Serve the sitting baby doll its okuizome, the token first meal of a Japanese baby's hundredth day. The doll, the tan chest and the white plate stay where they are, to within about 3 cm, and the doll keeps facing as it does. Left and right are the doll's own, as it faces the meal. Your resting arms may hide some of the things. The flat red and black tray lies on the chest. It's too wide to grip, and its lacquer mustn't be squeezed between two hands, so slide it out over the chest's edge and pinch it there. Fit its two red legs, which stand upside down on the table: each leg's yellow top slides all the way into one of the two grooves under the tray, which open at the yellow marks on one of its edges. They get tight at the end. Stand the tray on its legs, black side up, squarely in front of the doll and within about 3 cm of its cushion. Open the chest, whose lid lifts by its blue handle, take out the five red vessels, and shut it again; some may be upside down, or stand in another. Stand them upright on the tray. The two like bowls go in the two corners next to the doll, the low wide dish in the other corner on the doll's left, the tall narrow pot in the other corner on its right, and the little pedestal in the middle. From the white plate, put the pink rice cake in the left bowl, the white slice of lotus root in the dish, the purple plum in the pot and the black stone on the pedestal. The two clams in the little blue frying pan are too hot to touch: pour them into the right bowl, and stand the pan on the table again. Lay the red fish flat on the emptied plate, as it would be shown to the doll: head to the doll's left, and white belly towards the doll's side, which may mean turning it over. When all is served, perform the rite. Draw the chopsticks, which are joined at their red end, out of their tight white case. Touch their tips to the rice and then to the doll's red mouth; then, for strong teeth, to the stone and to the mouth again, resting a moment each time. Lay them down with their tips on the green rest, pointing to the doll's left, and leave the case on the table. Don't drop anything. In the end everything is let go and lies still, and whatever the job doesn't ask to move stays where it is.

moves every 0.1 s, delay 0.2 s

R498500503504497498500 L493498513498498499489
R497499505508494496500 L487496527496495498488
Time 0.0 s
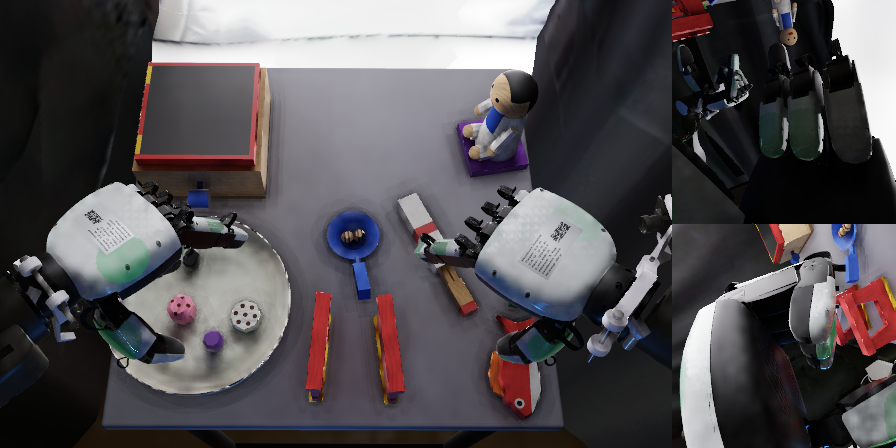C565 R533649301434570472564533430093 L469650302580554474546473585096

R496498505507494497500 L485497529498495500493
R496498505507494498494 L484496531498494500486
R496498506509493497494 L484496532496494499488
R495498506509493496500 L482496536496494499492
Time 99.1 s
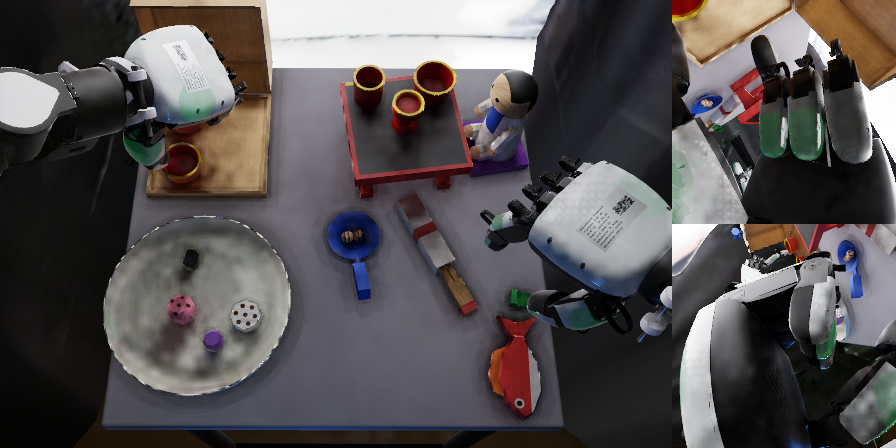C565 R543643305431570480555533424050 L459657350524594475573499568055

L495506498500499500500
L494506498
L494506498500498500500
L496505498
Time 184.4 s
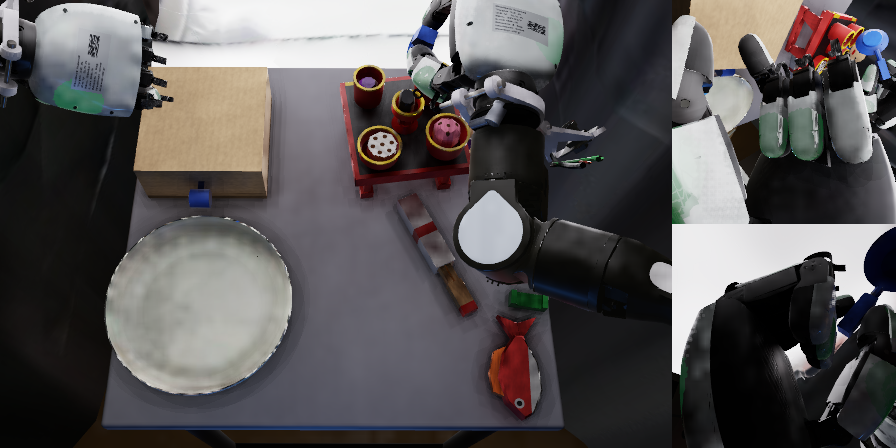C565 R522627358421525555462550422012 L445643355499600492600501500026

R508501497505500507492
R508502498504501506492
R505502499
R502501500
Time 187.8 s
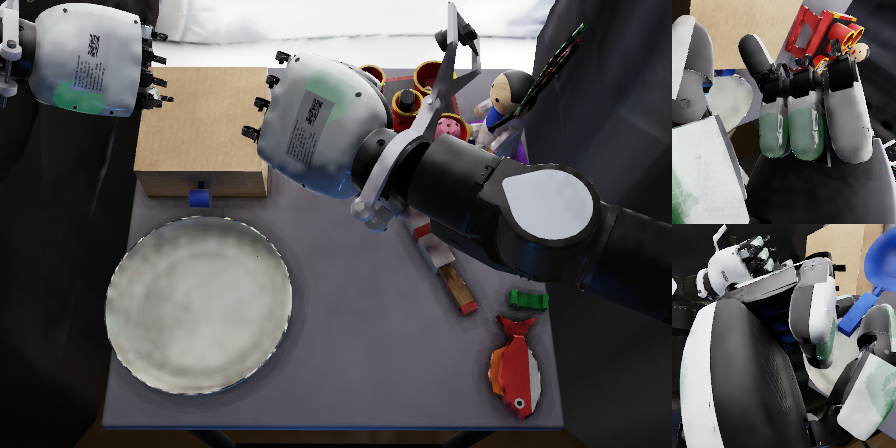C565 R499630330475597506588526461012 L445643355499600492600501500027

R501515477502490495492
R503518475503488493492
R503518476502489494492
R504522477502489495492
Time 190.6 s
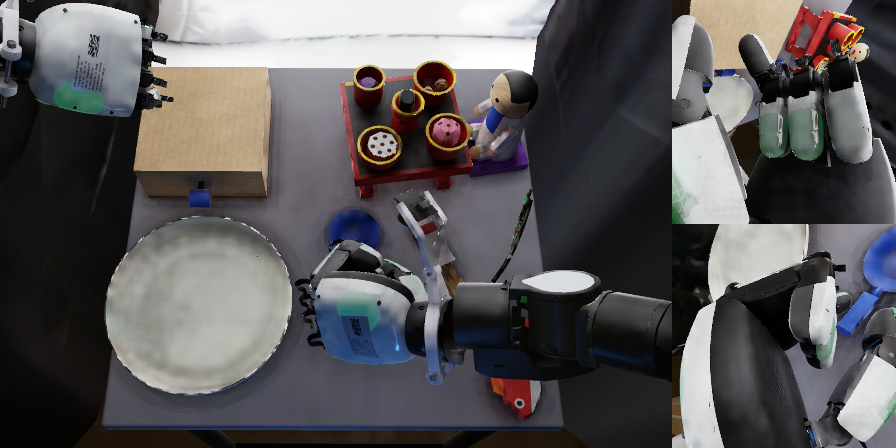C565 R508668313499598519599499514022 L445643355499600492600501500027

R499500499499500500505
R500499500501500500505
R500500500500500500505
R500500500499500500505
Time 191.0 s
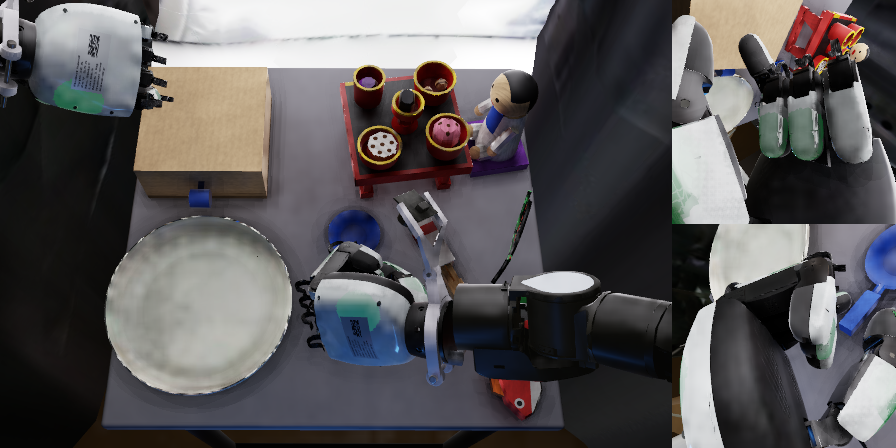C565 R508669312498598519599499514023 L445643355499600492600501500027

R500499501501500500505
R500500500500500500505
hold
hold
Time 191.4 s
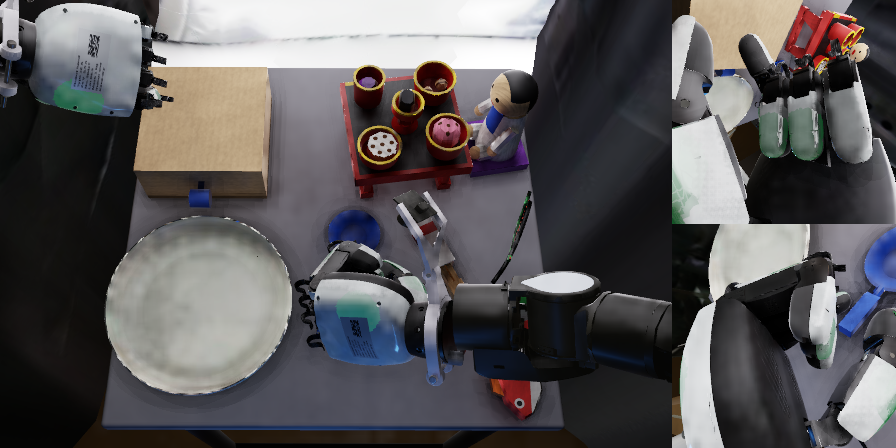C565 R508669312498598519599499514024 L445643355499600492600501500027

hold
hold
R499487500
R499475499
R505468497498501502512
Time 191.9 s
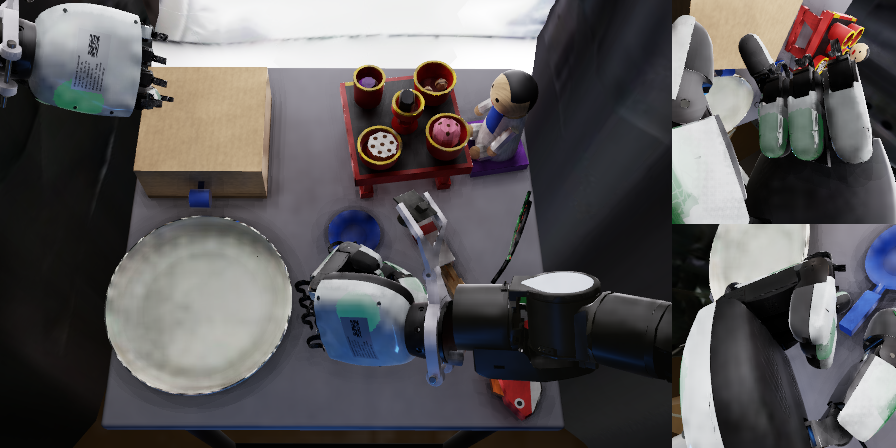C565 R508668312499598517599499514024 L445643355499600492600501500027

R513470493493503503512
R525479489490504502521
R533486487489504500519
R531492488490504499514
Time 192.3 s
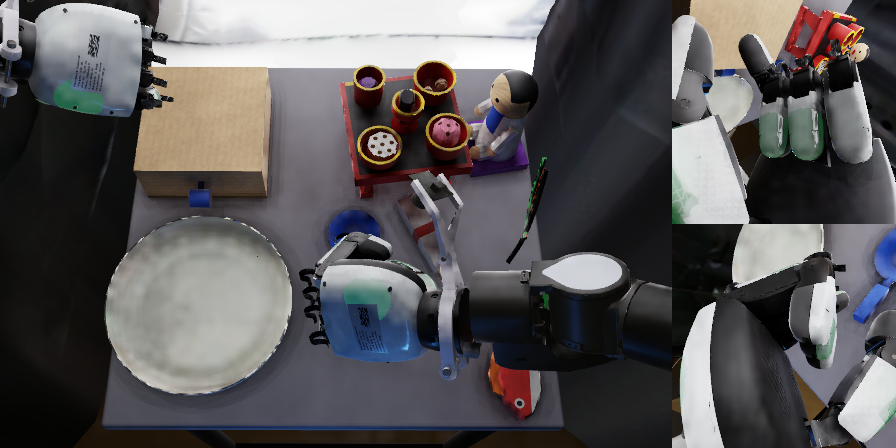C565 R510659309496600508599503511030 L445643355499600492600501500027

R531496489491504499521
R532500485488504499518
R533502483488503498514
R535503485489503498518
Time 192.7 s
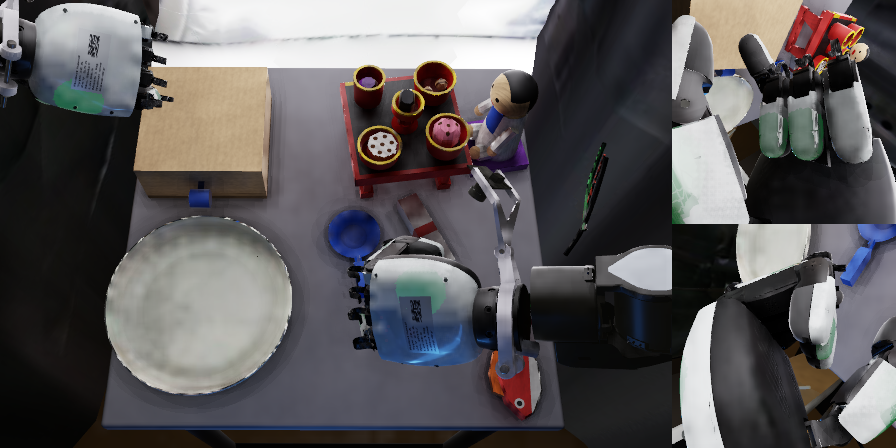C565 R521656303496600492600505505046 L445643355499600492600501500027

R536504485487504498516
R534505486487505498512
R531506488489504497508
R526507488490503498506
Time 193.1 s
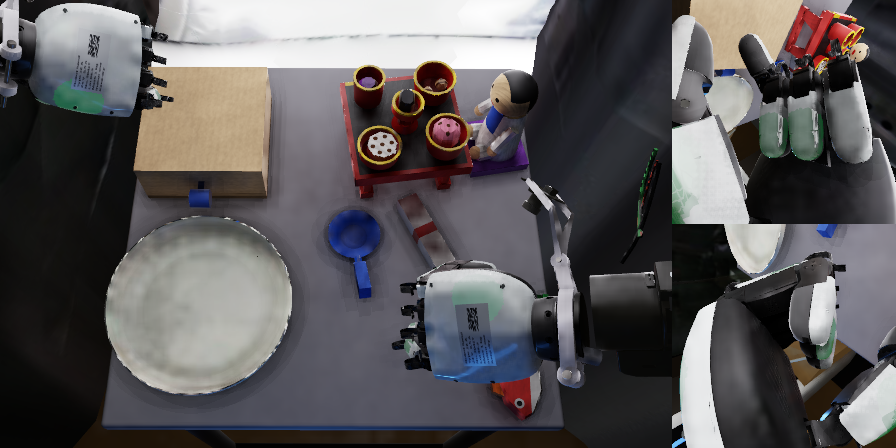C565 R532658295496596474600504501060 L445643355499600492600501500027

R521506490492502498505
R517505492493502499505
R513504495494502499500
R510505496495502499500
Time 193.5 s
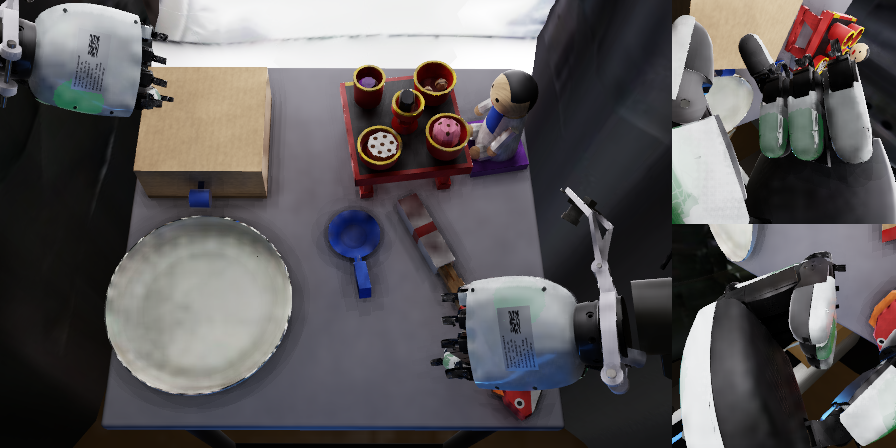C565 R541660290497592462600502497063 L445643355499600492600501500027

R507506497496502499500
R506507497496501500500
R505506497496501500500
R505506497495501499500
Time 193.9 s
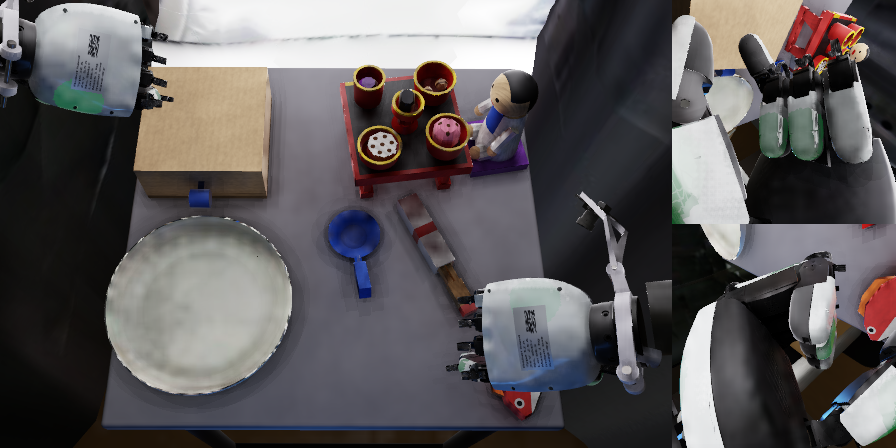C565 R545662289497590456600501494063 L445643355499600492600501500027

R504506497496501500500
R503505498
R502503498
hold
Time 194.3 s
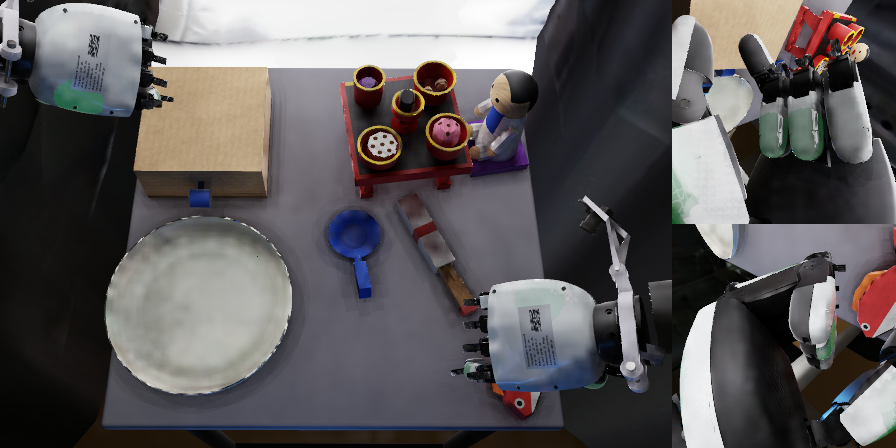C565 R546664288496587452600501493063 L445643355499600492600501500027

hold
hold
R501506500
R501510500499500499500
R500511499
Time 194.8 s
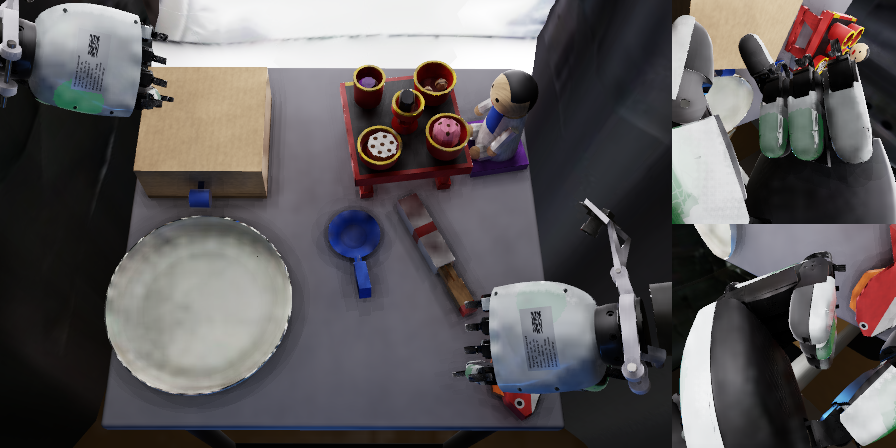C565 R547665287496587451600501493063 L445643355499600492600501500027

R499507499
R500506499
R501507500
R501508500
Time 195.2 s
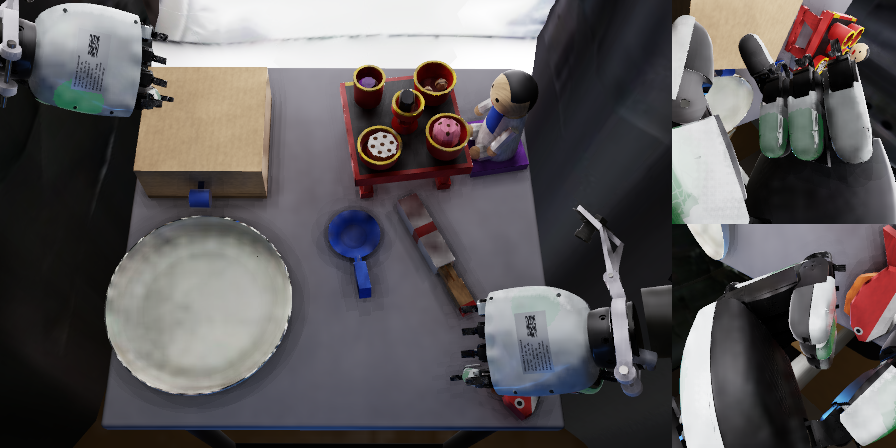C565 R547668287496587450600500493063 L445643355499600492600501500027

R500508499
R500506499
R500503499499499500467
R500502499500499500467
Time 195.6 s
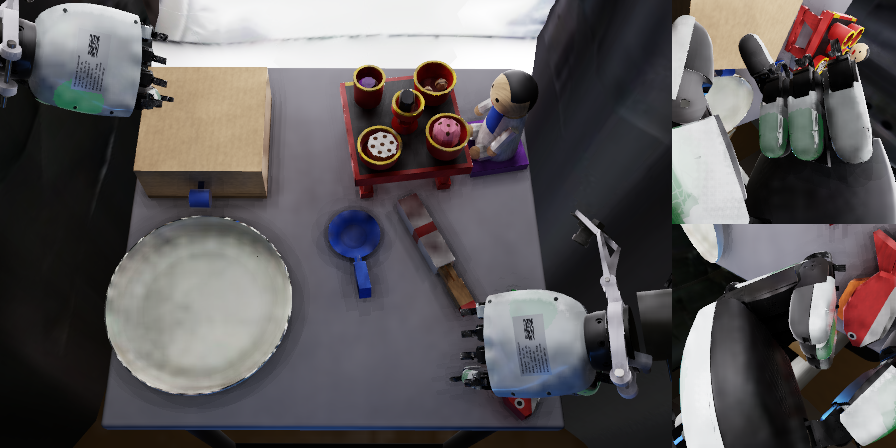C565 R547671287496587451600500493063 L445643355499600492600501500027

R499502500500500500478
R500501500500500500488
R500501500500500500488
R500501500500500500488
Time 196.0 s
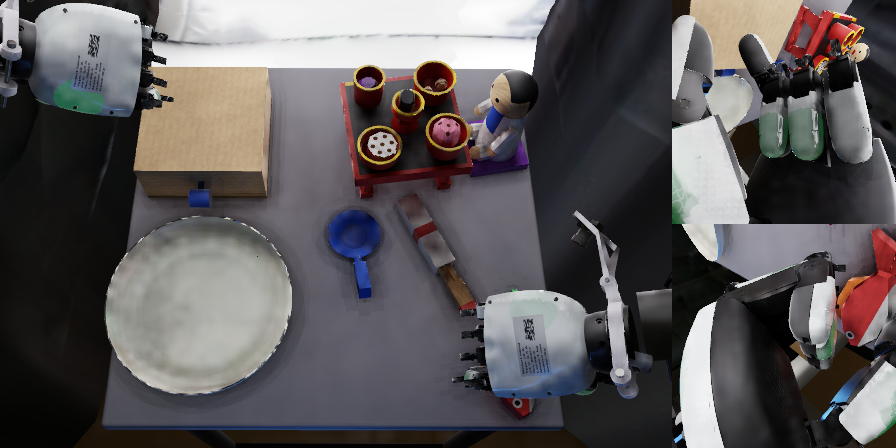C565 R547671287496587450600501493050 L445643355499600492600501500027

R497490500
R494480500500499500490
R481476503501497501490
R470478507502496502490
R469483507502496503490
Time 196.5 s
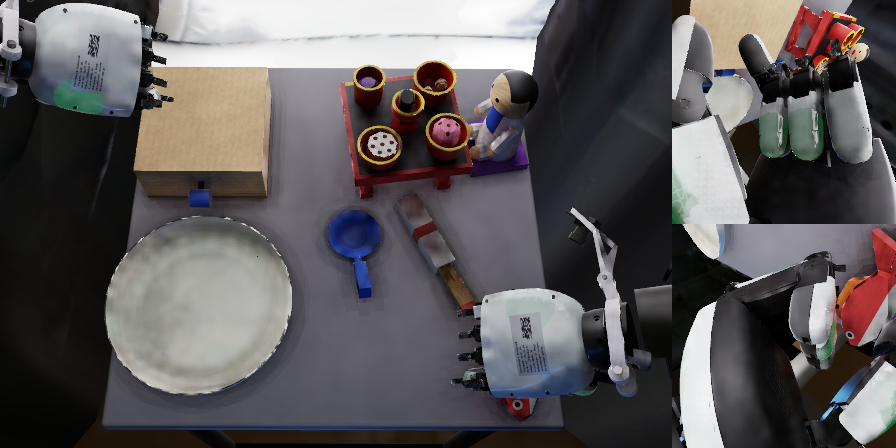C565 R545668287498586448600499494050 L445643355499600492600501500027

R466487505501496503490
R463490505501496502490
R459490506502495503490
R472493503501496503490
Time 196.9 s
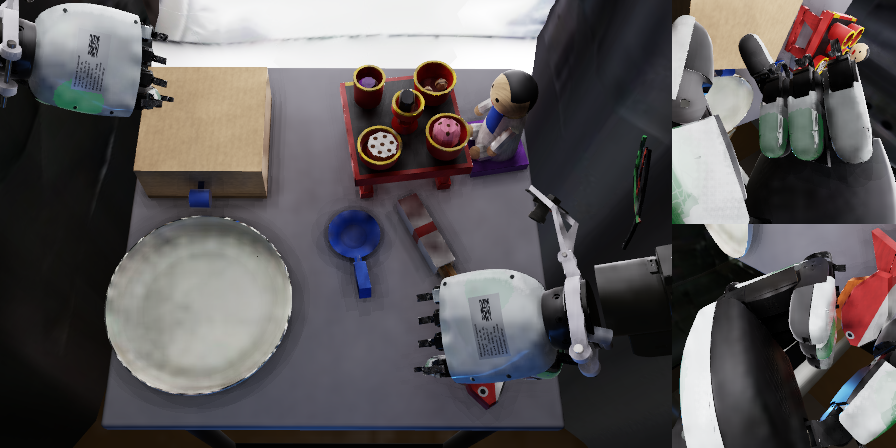C565 R534662289499586448600500498050 L445643355499600492600501500027

R473494504501497502490
R468494506500498501490
R460492508501497502490
R473494504501497502490
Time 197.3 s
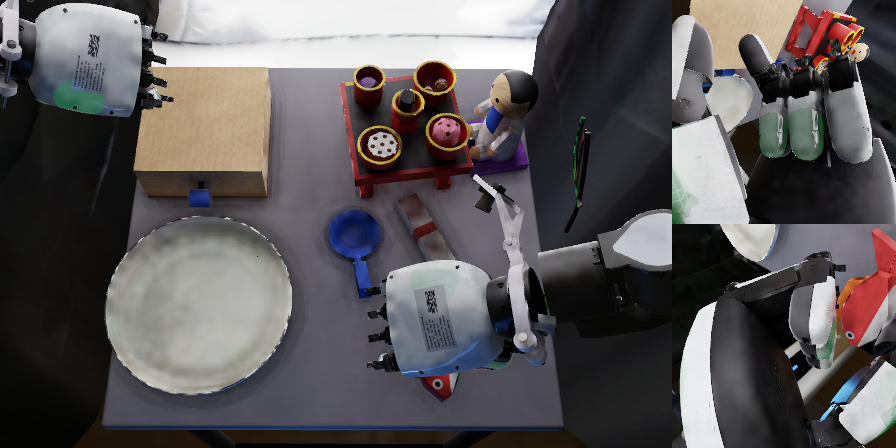C565 R523660291500586448600501502050 L445643355499600492600501500027

R473496504501497501490
R469497506500497500490
R460495508501496501490
R472496504501497502490
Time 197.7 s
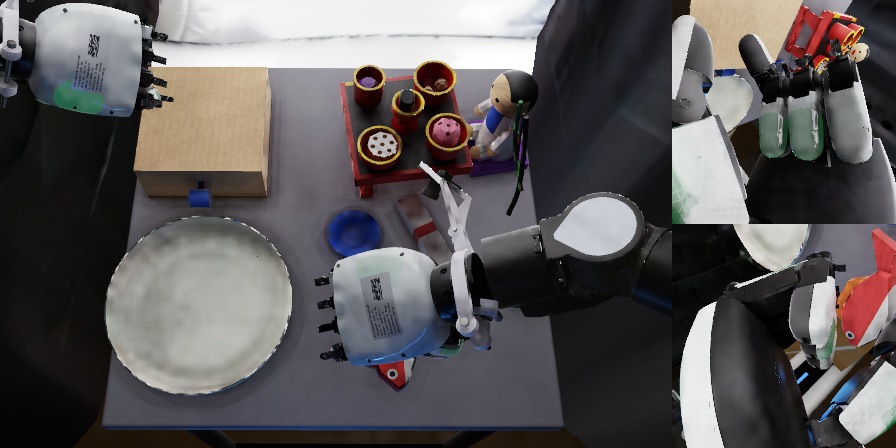C565 R512659293501586448600502504050 L445643355499600492600501500027

R473498505501497502490
R469500507499498500490
R461499509500497500490
R472498505501497501490
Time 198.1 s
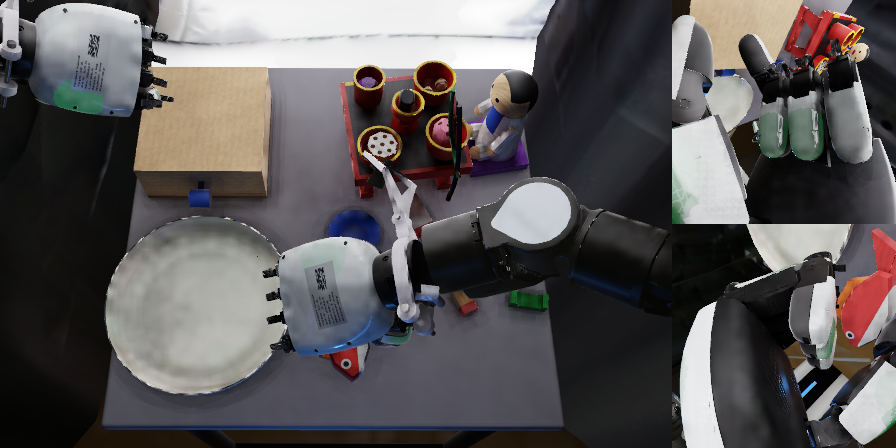C565 R501659295502586448600502507050 L445643355499600492600501500027

R472499505500497501490
R469501507
R461501510500497500490
R473499505
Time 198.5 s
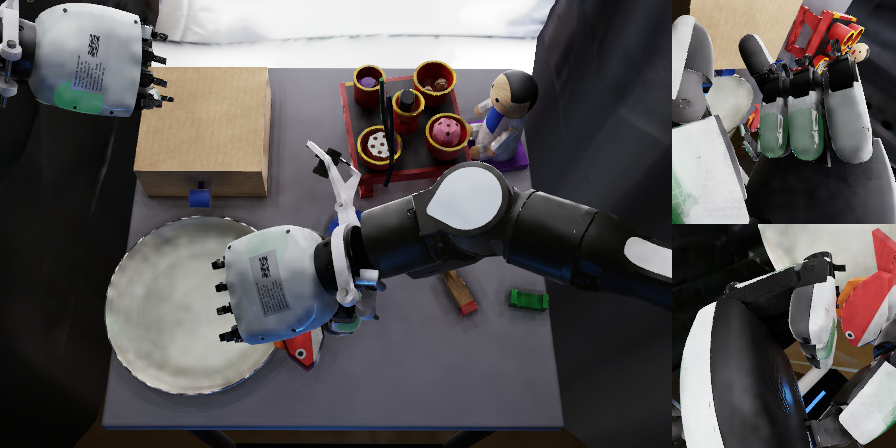C565 R489659298504585448599502510050 L445643355499600492600501500027

R473500504
R473502505500498500490
R471503506
R474501504
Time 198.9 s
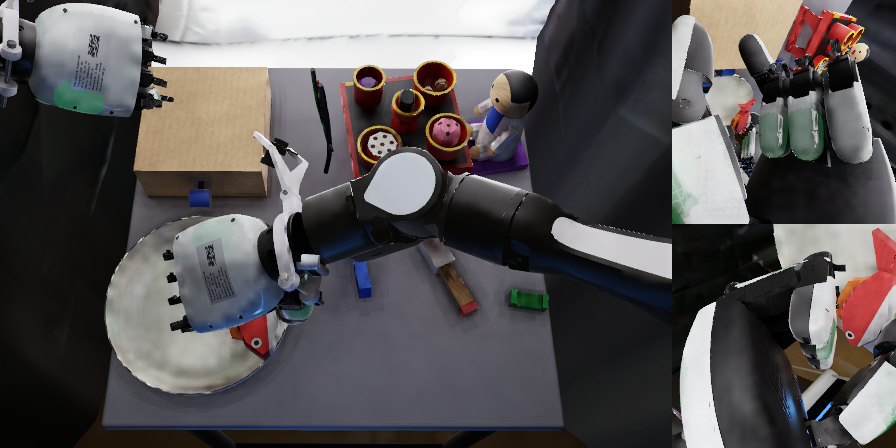C565 R478660300505585448599502513049 L445643355499600492600501500027

R483500502500498500490
R488502503
R490504503
R492505503
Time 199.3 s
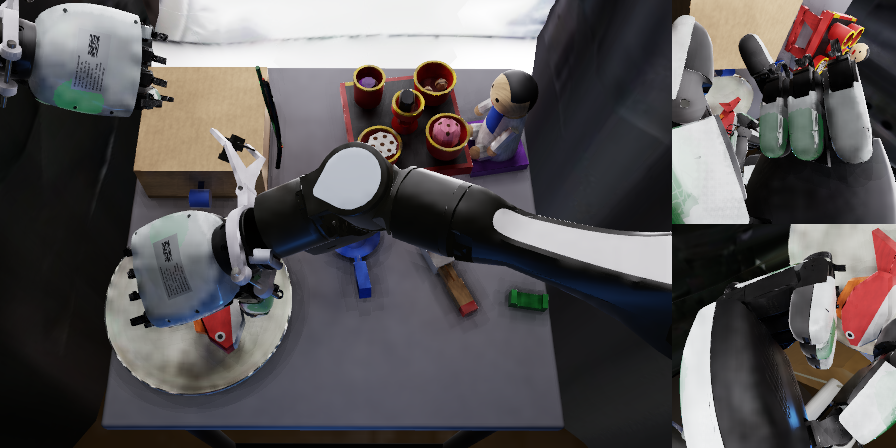C565 R470662302506586449599502515049 L445643355499600492600501500027

R493504501500499499490
R494504500
R494504501
R495504501
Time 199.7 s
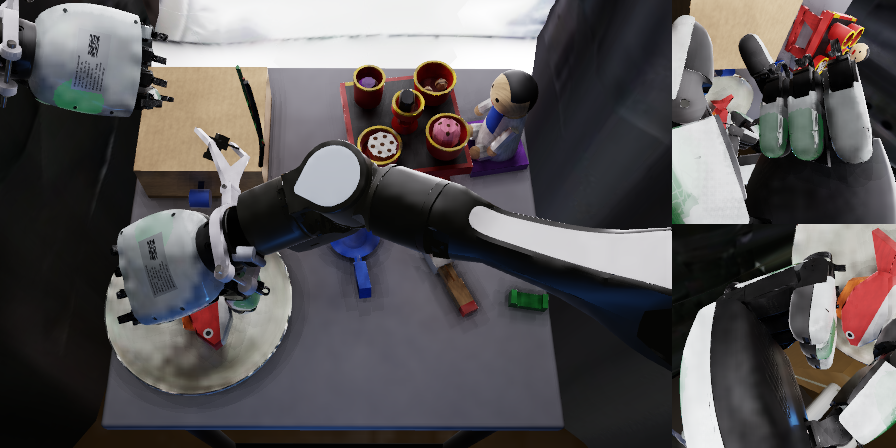C565 R467663303507586450599501515049 L445643355499600492600501500027

R496503501
R498501500
hold
hold
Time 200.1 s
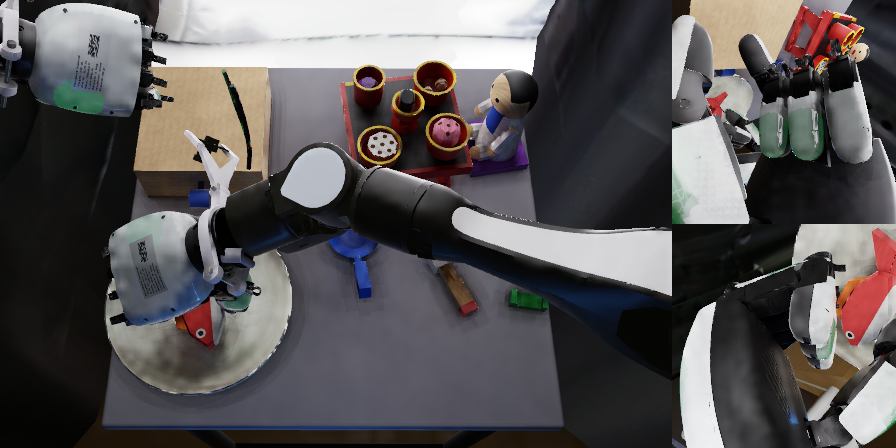C565 R465665303508586450599500515049 L445643355499600492600501500027

hold
hold
hold
hold
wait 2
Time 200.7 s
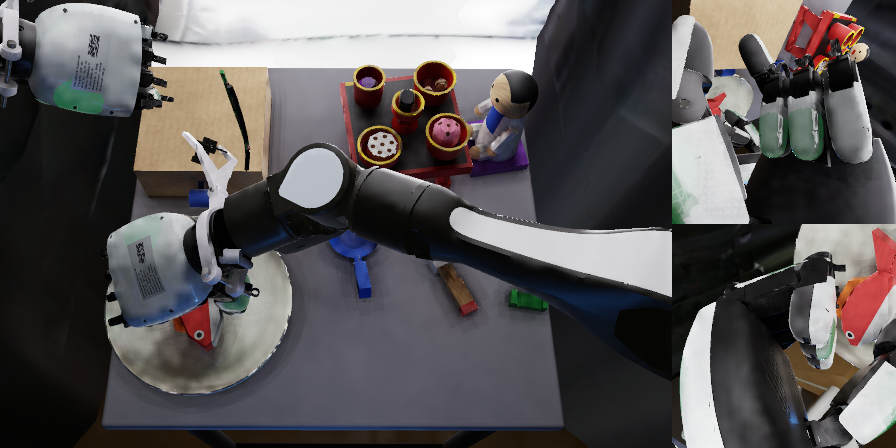C565 R464665303508586449599501516049 L445643355499600492600501500027

R500503501
R500506501
R500508500
R500509499
R499509498
R499506499
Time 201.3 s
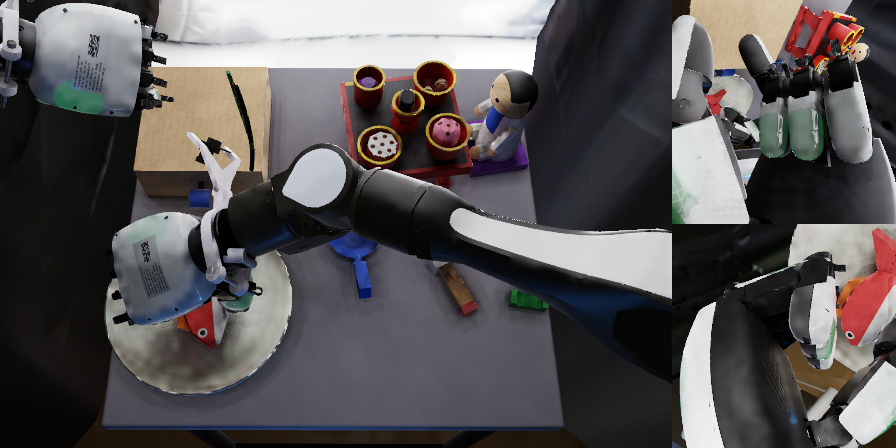C565 R465667304507586450599501516049 L445643355499600492600501500027

R499503498499500500525
R499501499499499500525
R500501499500499500517
R499501499500500500511
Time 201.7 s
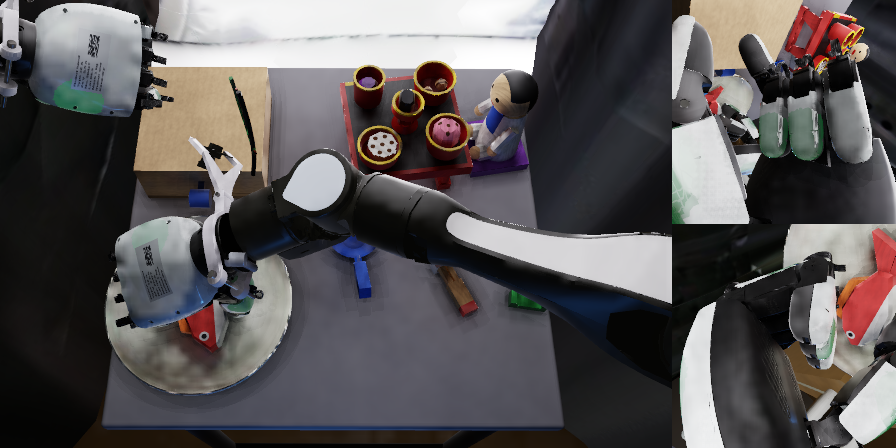C565 R465669304507586449599501516054 L445643355499600492600501500027

R499500499500500500507
R500501499500500500506
R500501499500500500505
R500500499500500500505
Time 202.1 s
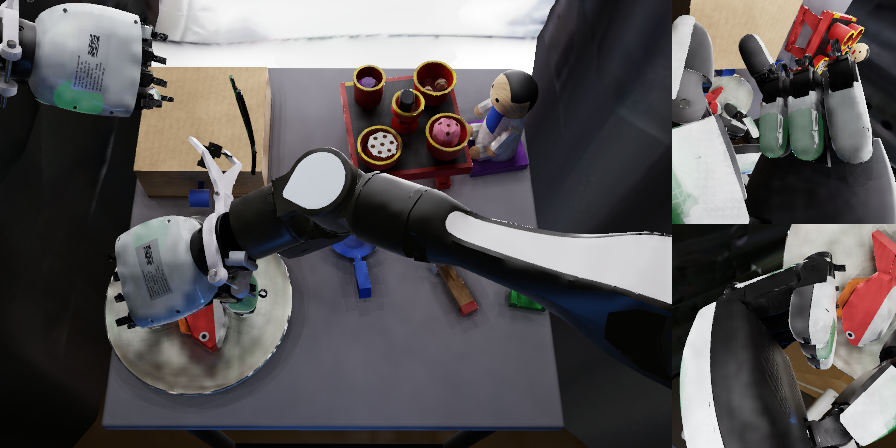C565 R465669304507586449599501516063 L445643355499600492600501500027

hold
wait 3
R500488500
R500476500
R506466503497504506494
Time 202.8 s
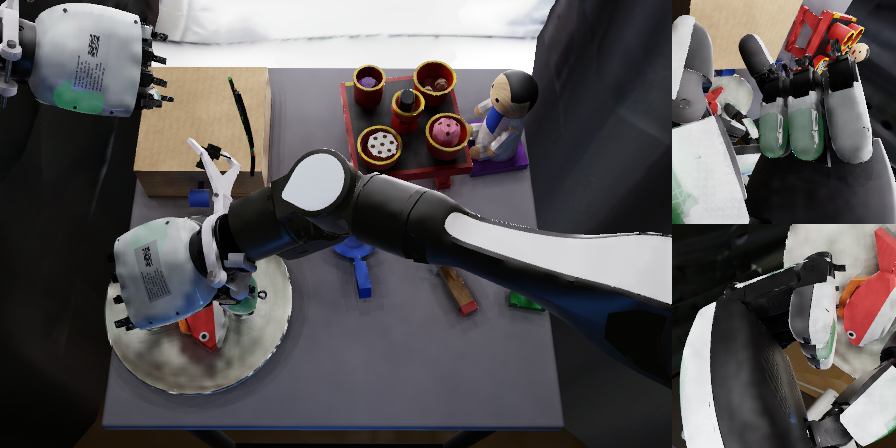C565 R465669303508585449599501516064 L445643355499600492600501500027

R513462507494508512494
R515475507495507509500
R521479509495508507492
R525476507494510509492
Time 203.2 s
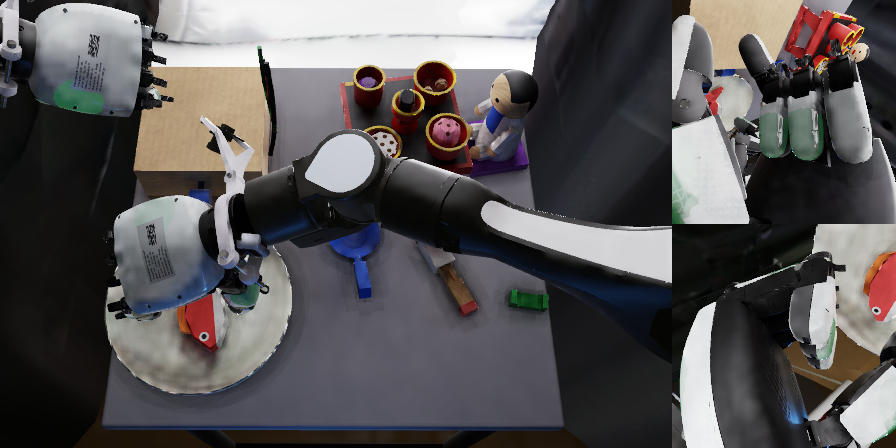C565 R466657303497583444599511511064 L445643355499600492600501500027

R522479504494508509494
R526480507494509509492
R529478506492509509493
R526480504493508508495
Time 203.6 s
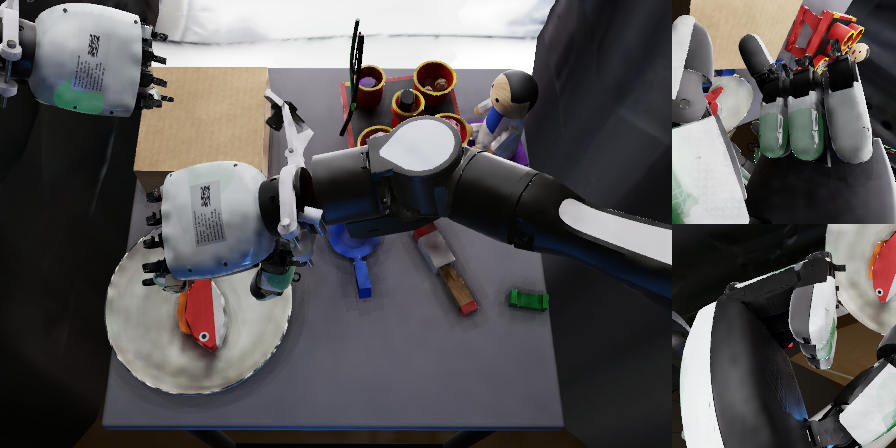C565 R474649305481577439597523499057 L445643355499600492600501500027

R527479507494509509492 L510503495501499499505
R529477506493510510493 L520506491502499499505
R526480505494508508495 L521506489502499499505
R525482505495508508492 L524506486502499499506
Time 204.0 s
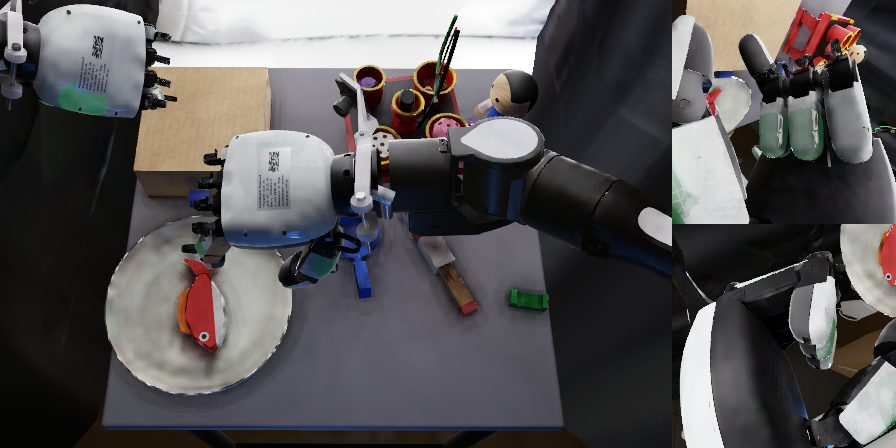C565 R483641306464568436593535486049 L447643354500600493600500502027

R524482504494508509493 L529507484502498498506
R525481503493508509495 L531509481502498498505
R526481505494509509492 L532509480503497499506
R526481505495509509493 L532509480503497499506
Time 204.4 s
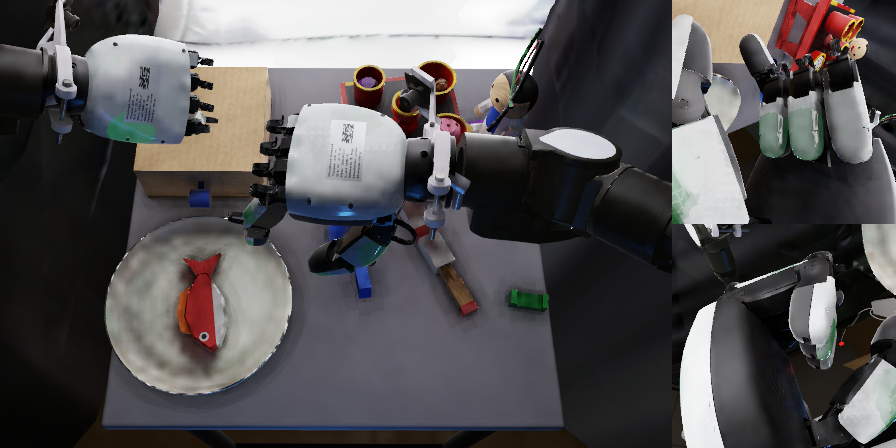C565 R492634308450557435585544473041 L457646349502600496600498503029

R525481504494508509495 L533508479502497498506
R517488503496505506500 L521505486501498499505
R516488503497506505500 L522505486501498499506
R518485503496507507500 L526506486502497499506
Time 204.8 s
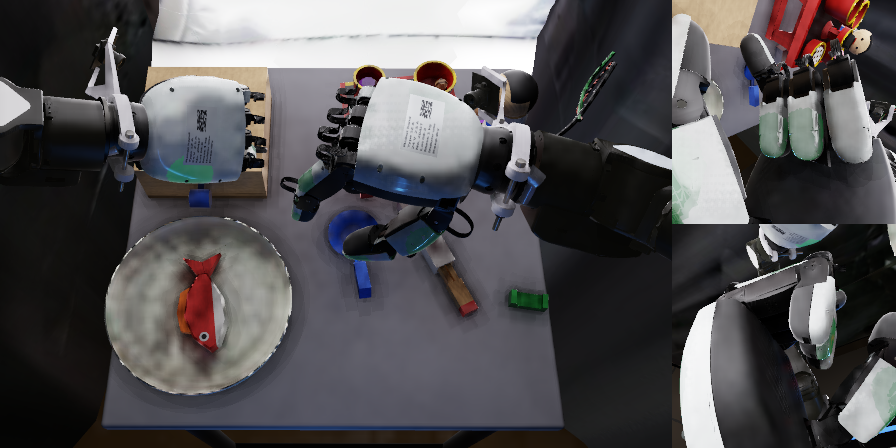C565 R500627309436545437576552460035 L469649342505600499600495507030

R522482503495508509500 L533508481502497499506
R517488503497506506500 L526506484501499499505
R517488503497506506500 L528507484501499499506
R519484502496507508500 L530508484502497500506
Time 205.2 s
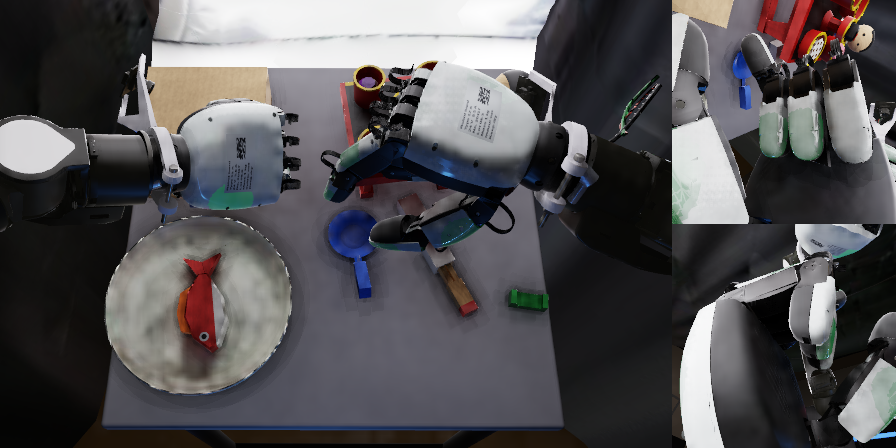C565 R507621310427535442567556451035 L478651337506600503599494512032

R522482503495508509500 L535509481502496500505
R516488503497505506500 L527506485501499499505
R515489503497505506500 L529506486500499499506
R518486503496507508500 L532507487501496500506
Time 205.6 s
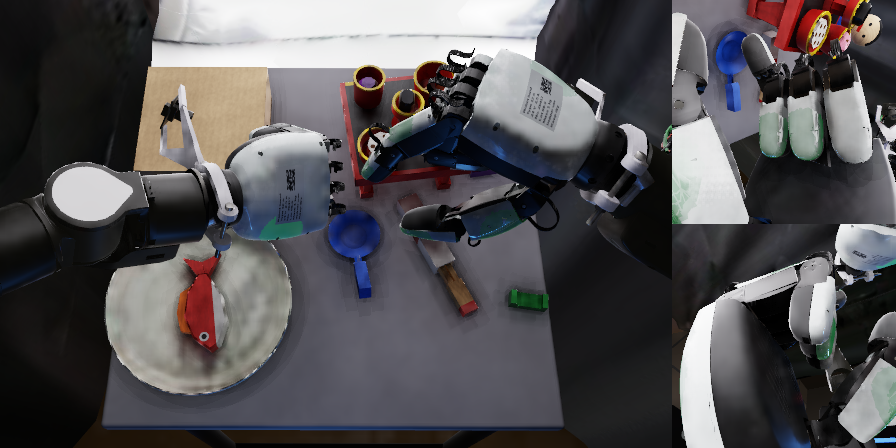C565 R513616311419524447556560443035 L488654332506600506599493516034

R522483503495509509500 L536508487502495500506
R516488502497506506500 L529506487500499499505
R512491501498504504500 L532507491500498499505
R511490501498504505500 L534506498502495501505
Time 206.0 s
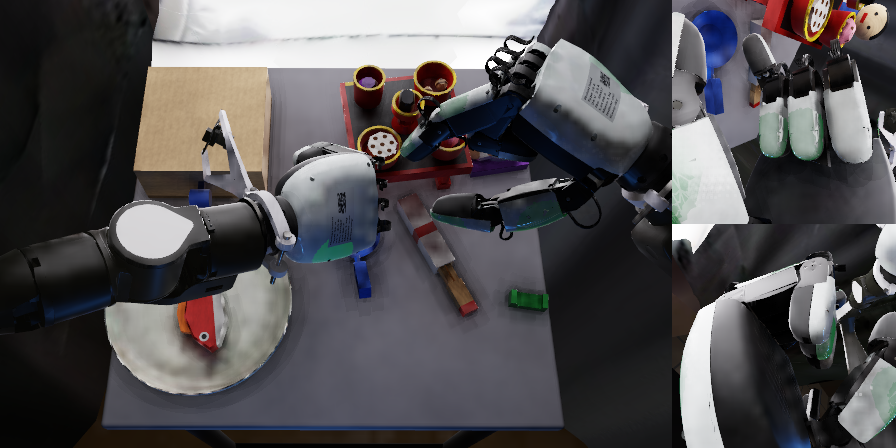C565 R520611312412513453544562435035 L498656328505599509597493521035

R514488502497505506500 L538507502503493501500
R510492502498504504500 L530505497501497500500
R504497501 L531505499501497501500
L530506502501494502500
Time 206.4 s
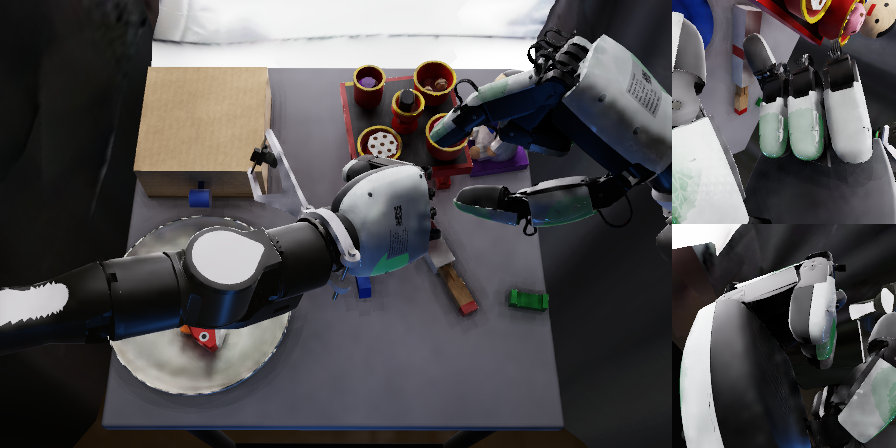C565 R524607313409505458536562430035 L509659327504599511596493528036

L528506505501493502500
L530505500500496502500
L522504499
L516506499500497501500
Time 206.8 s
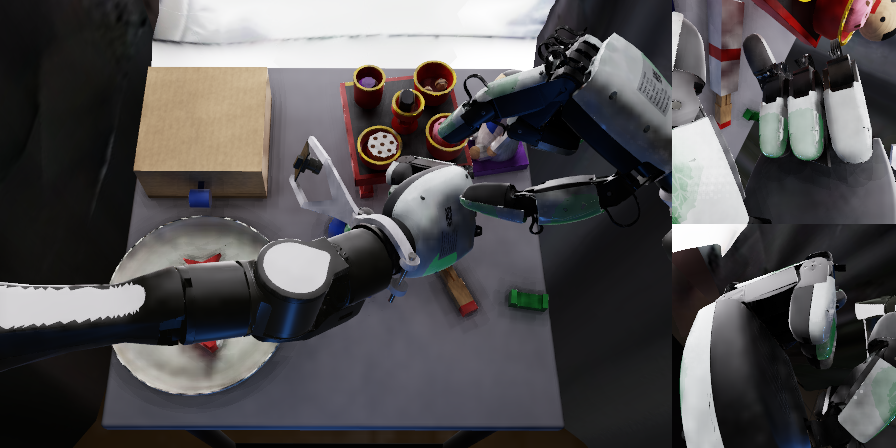C565 R525607313409504459534562430035 L518661329500599513594496535036

L511507500500497502500
L508507501501497502500
L507507500500497502500
L507507499
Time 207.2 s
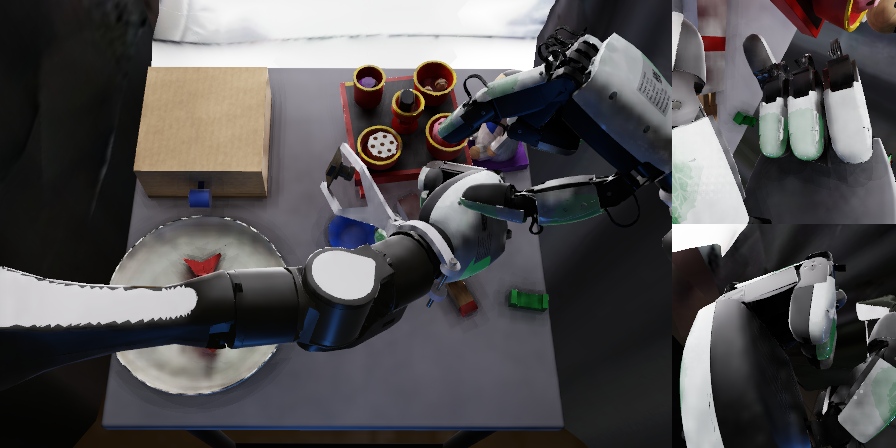C565 R525607313409504459535562430035 L524662328498599513592497538036

L508506499499498501500
L507507500500497502500
L505506500
L504503499
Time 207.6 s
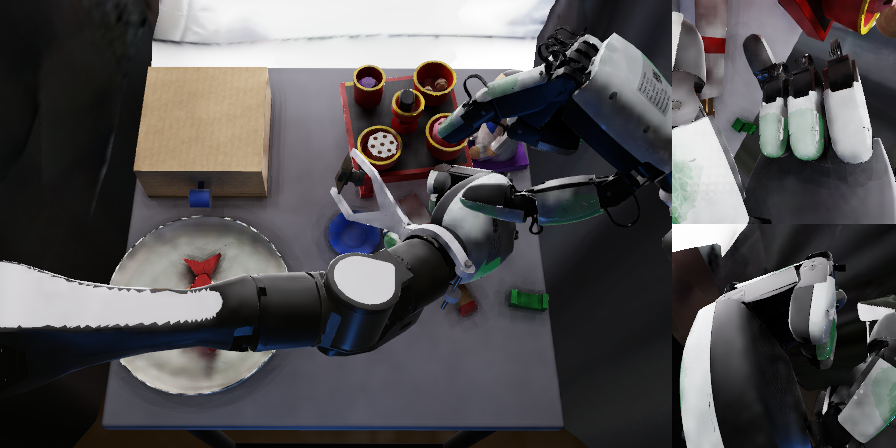C565 R525607313409504459535562430035 L526665329495599513591499541036

L502501499
hold
hold
hold
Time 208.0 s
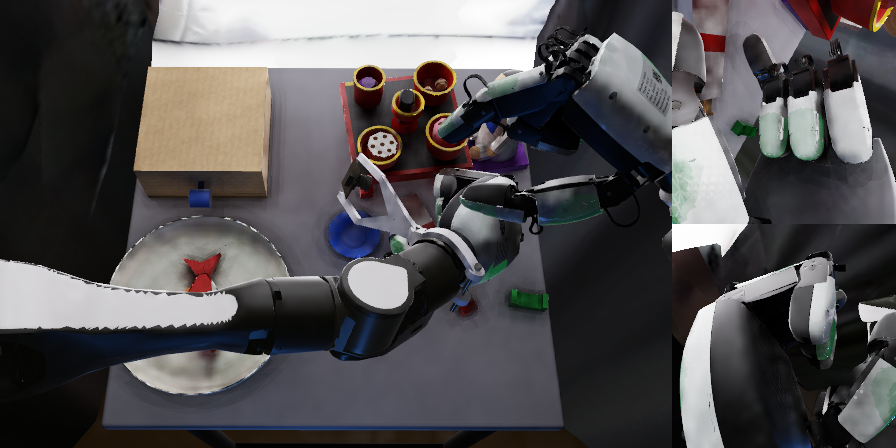C565 R525607313409504459535562430035 L527666328494599513591500542036

L499505501
L499509501
L499511500
L500507499
L501506499
L501506500
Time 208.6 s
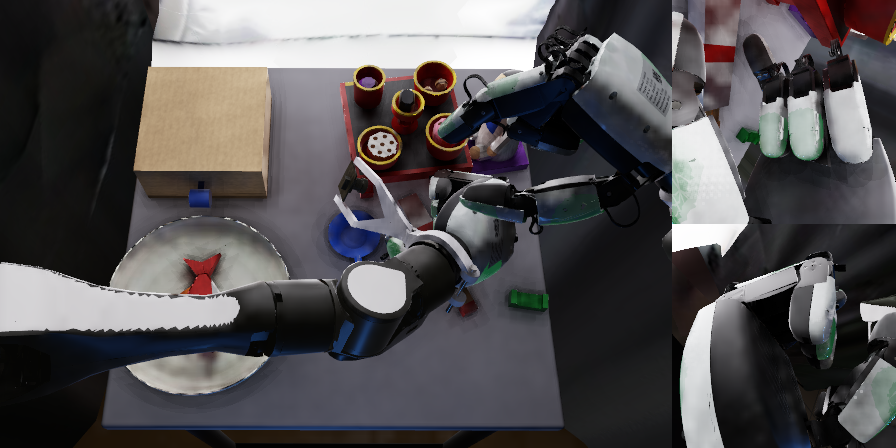C565 R525607313409504459535562430035 L526669329493599513590500543036

L500508500
L500509499
L501506499499500500470
L501503499499500500470
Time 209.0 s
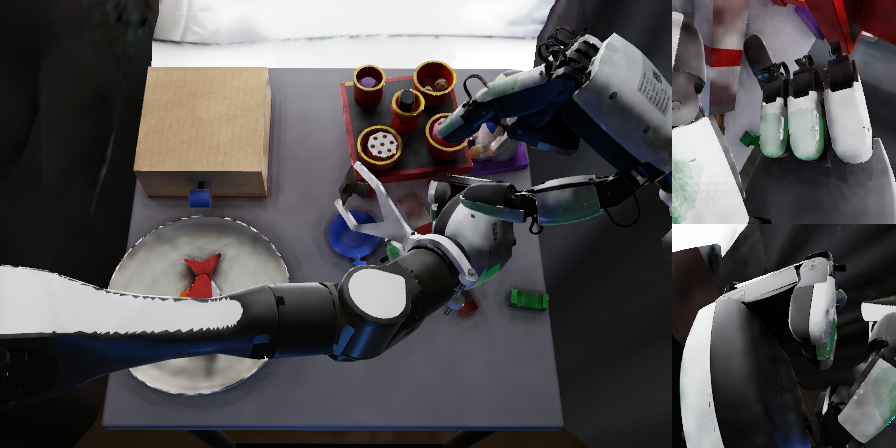C565 R525607313409504459535562430035 L526671329494599513590500543036

L501501499499500500481
L501500500500501500490
L501500499500501500490
L501500499500500500490
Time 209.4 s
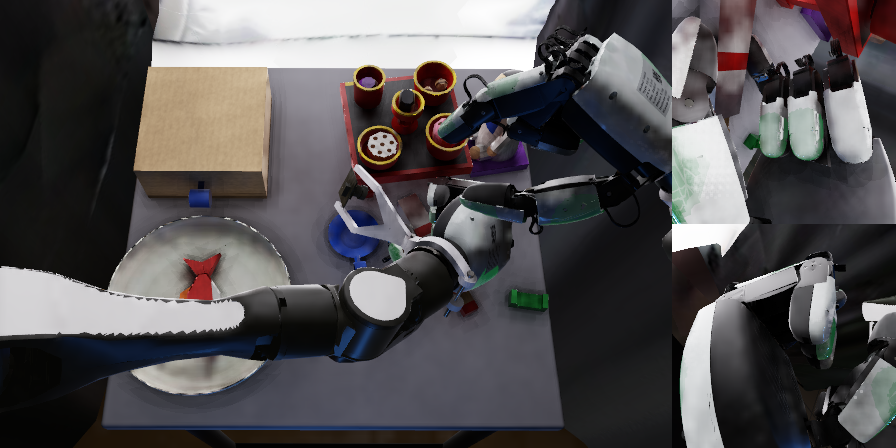C565 R525607313409504459535562430035 L526672329493599513590501543023

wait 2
L500490500499501499490
L499480500498500498490
L497477494493501493490
L492478491489501489490
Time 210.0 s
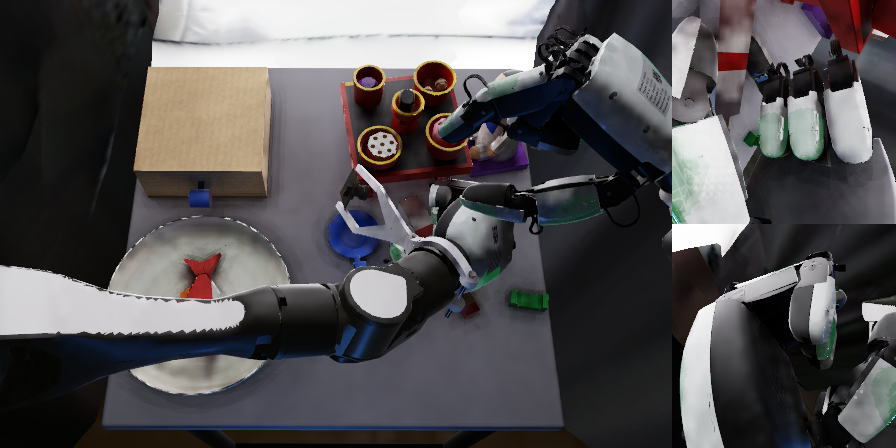C565 R525607313409504459535562430035 L527671328494599511591501542023

L485480489487501487490
L480479489487500487490
L477477492488500486490
L476477494488499486490
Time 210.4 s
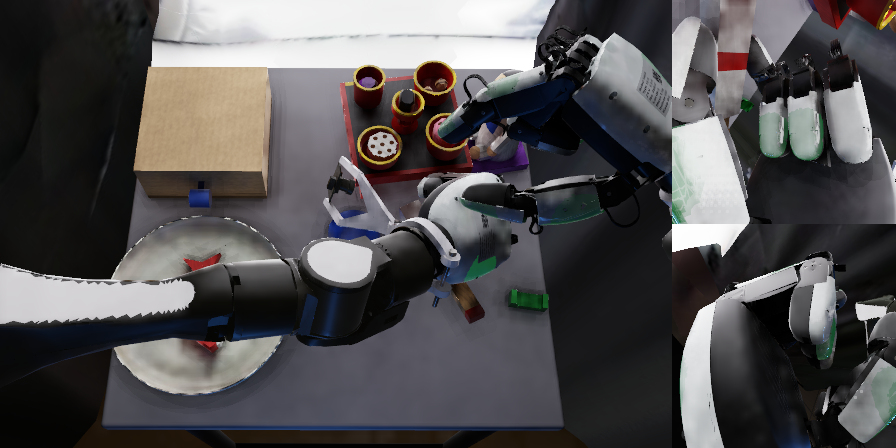C565 R525607313409504459535562430035 L525664323508600495591495540023

L475478498489498485490
L476479499489497484490
L477482502491497484490
L477484504491496483490
